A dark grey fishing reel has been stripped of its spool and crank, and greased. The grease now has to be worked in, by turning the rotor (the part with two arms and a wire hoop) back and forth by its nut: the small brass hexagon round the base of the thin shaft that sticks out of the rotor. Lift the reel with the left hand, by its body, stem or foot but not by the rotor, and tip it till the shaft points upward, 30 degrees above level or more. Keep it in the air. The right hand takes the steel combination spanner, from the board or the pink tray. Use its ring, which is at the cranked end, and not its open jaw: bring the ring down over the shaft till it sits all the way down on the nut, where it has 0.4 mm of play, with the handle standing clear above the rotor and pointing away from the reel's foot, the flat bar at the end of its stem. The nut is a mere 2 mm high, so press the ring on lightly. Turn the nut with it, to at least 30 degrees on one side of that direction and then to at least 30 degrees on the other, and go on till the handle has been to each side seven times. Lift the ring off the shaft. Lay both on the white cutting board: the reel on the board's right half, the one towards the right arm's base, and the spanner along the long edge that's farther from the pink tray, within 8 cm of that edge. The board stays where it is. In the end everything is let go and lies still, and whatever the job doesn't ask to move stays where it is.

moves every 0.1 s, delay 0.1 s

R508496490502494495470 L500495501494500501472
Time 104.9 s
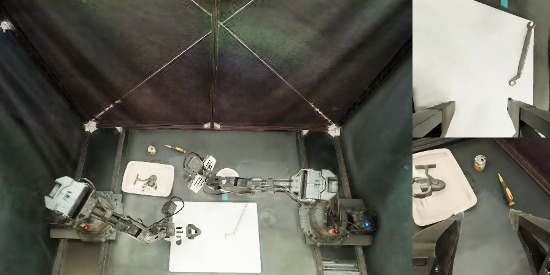C564 R480781350433552553555486583060 L490800289573567514432573507059

R516490481503489489470 L500490503488499501472
R520484473504485488482 L501485506484498501484
R521482469502485489500 L502483507485498500500
R521486466502485489500 L501483507484498501500
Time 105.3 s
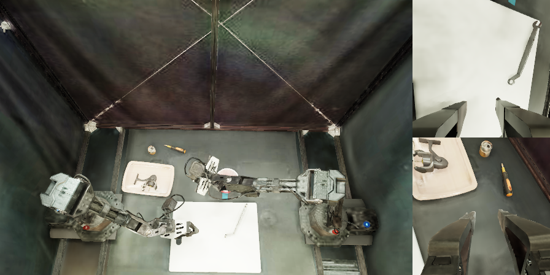C564 R487781345436560547539473588031 L489799290571570506430571496032

R521488464501486489500 L501482507484499501500
R522491465502486488500 L501479510481498501500
R522493465502485488500 L502477511479498502500
R522494465502485488500 L503475513477499502500
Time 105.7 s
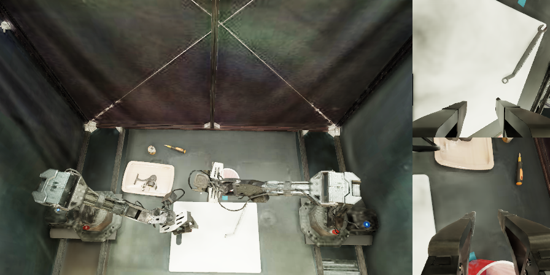C564 R495780335440570538515463592031 L488795292568573492428566479032

R522496465502485488500 L506472513477498501500
R522498465502485487500 L507471514477499501500
R522499466503485487500 L507470514477499502500
R523501467503484487500 L506472515478500502500
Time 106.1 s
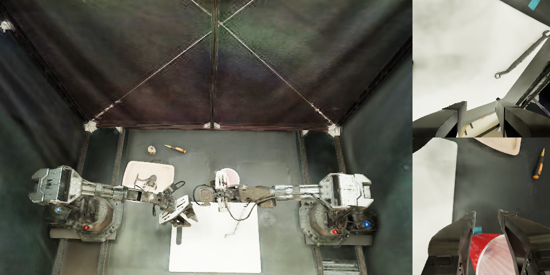C564 R504780324447579530490459591031 L489789297565571474425553460032

R523502467503484487500 L505474515479502503500
R523503468503485487500 L505476515479503504500
R523505468504485486500 L505476516478503504500
R523507467504484486500 L505475517478505504500
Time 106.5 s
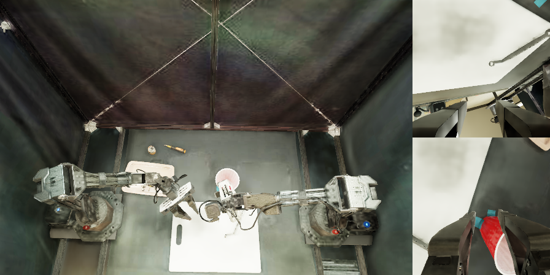C564 R513782314457587524465459584031 L489782302560565454422537449032

R522508468504483486500 L505475518478506505500
R522510469504483486500 L504475517479508505500
R522512470504484486500 L503475517480509505500
R522515471504484486500 L503481511487507502500
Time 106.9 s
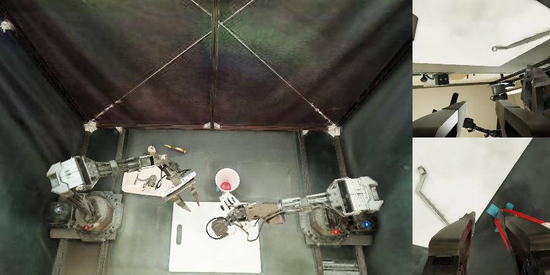C564 R521786305470593522441464573031 L490775307551555434416516448032

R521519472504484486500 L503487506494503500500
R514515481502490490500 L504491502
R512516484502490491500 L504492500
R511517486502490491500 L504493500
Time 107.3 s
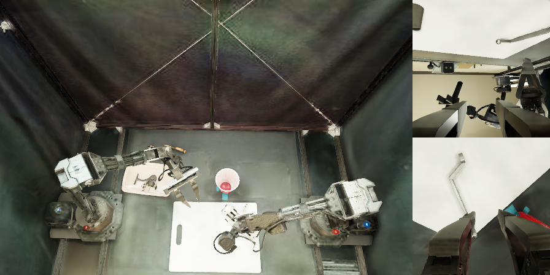C564 R527790298480596522426471560031 L489773309547551428414510451032

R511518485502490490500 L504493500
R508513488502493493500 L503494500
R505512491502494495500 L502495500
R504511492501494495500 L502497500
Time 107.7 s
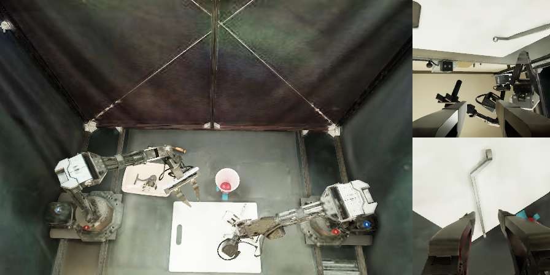C564 R531795295487597522418477552031 L490772310548550428414511451032

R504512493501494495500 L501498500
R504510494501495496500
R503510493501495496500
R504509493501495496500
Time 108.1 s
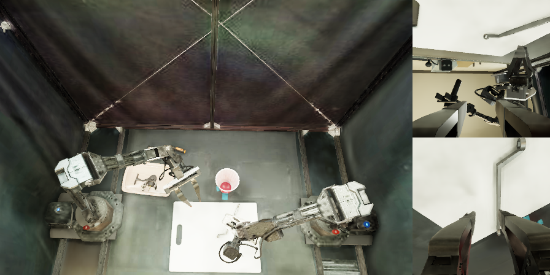C564 R532798294491597523414481547031 L491772310548550428414511450032

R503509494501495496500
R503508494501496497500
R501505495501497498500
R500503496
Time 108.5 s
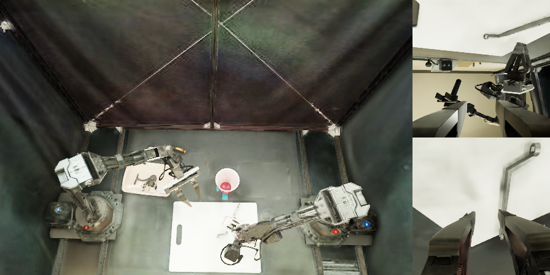C564 R533801293494597524412484544031 L491772310548550428414511450032

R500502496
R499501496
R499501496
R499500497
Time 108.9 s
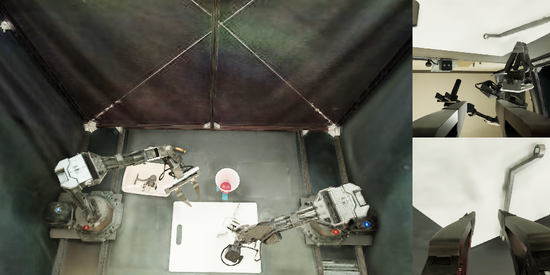C564 R533801293495597524411484543031 L491772310548550428414511450032

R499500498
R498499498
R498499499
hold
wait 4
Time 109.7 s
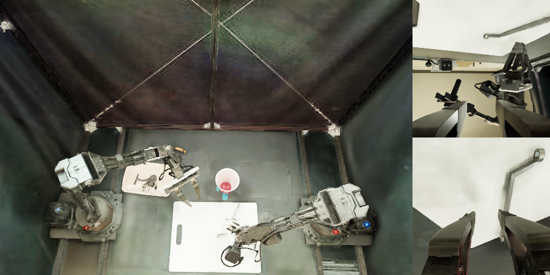C564 R533801292494597524411484542031 L491772310548550428414511450032

hold
R491499499499500500500
R481497499498500500500
R476499500
R477500503498501500500
R485501504
